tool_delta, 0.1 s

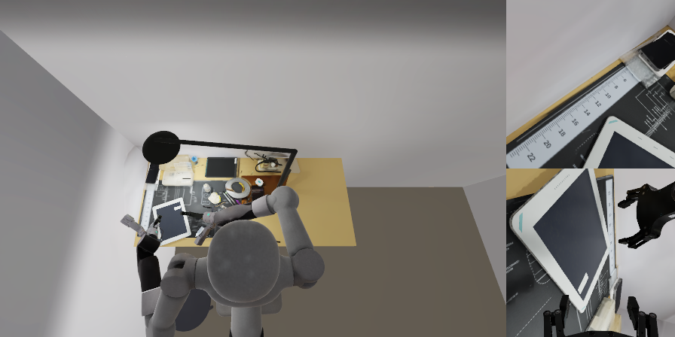R -362 1226 175, -89 44 13, -43 -90 11, 69. L -548 1246 139, -33 81 48, 62 -20 76, 69. Camera 1312, 1 94 35, 100 -1 0

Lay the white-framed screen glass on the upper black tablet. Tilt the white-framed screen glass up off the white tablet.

R502499505499503494501 L495493506500501497500
